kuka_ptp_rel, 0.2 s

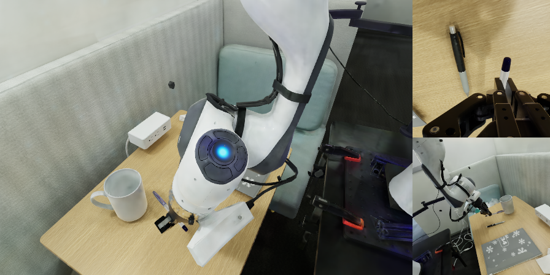R joints 12 35 11 -125 -88 157 128, 493 224 67, 34 -15 -93, 41 91 1, 9. Camera 308 478 604, 29 -68 -67, -92 -39 0

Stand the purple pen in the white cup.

PTP_REL {A1 -0.15, A2 0.16, A3 0.26, A4 0.03, A5 -0.44, A6 -0.30, A7 0.31}
GRIP(0.0)
